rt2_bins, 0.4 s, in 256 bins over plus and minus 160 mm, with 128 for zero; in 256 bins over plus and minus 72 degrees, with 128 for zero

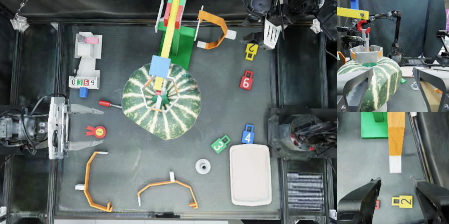R 312 -234 191, 11 54 -84, 98 -21 -1, 46. L 10 172 295, 2 -100 1, -100 -2 2, 63. Camera 0 -2 853, 9 0 -100, 1 -100 0

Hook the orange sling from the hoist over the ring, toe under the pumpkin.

0 131 144 103 127 128 128 61 128 128 128 128 128 128 0
